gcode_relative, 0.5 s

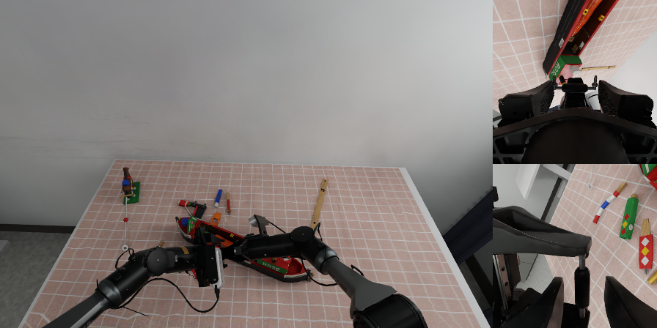R 293 33 195, 3 91 -41, 45 -38 -81, 30. L 288 46 196, 43 -60 -68, 89 16 42, 59. Camera -43 -37 890, 70 2 -71, 3 -100 0

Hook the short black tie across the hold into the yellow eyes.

T1 G91 G1 X-0.1 Y3.9 Z-1.9 A0.0 B0.0 C0.0 S28.7
T2 G91 G1 X0.0 Y0.0 Z0.0 A0.0 B0.0 C0.0 S18.5
